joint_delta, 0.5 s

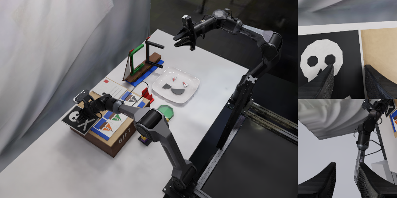R joints 4 77 -74 81 64 17, 303 -72 449, 38 91 -15, -24 -6 -97, 26. L joints -1 122 -94 15 27 -12, 565 310 138, 66 10 -75, 3 -99 -11, 39. Camera -109 693 1158, 36 -49 -79, -81 -59 0

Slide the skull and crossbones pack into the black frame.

R504503504504505499501 L510449485514544579499
